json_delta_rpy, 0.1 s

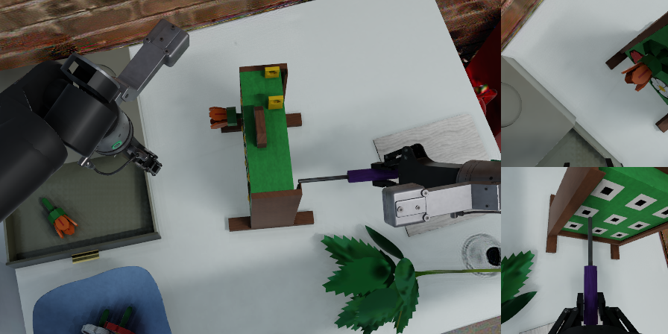R 344 -234 132, 45 48 -75, 89 -17 43, 17. L 470 96 126, 8 -6 -99, -75 -66 -2, 46. Camera 157 14 980, 28 -8 -96, -28 -96 0

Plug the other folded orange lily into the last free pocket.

{"right": {"position": {"x": -0.4, "y": -0.1, "z": 0.4}, "grip": 0.00}, "left": {"position": {"x": -1.7, "y": 10.8, "z": -3.2}, "rotation": {"roll": 0.5, "pitch": -0.3, "yaw": 4.4}, "grip": 0.66}}
